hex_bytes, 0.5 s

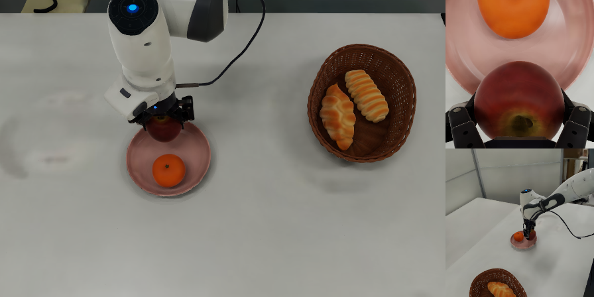R -117 684 370, -1 100 0, -100 -1 -7, 79. Camera 751, 2 91 42, 100 -3 0

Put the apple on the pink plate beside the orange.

80D7E78C5800800800924
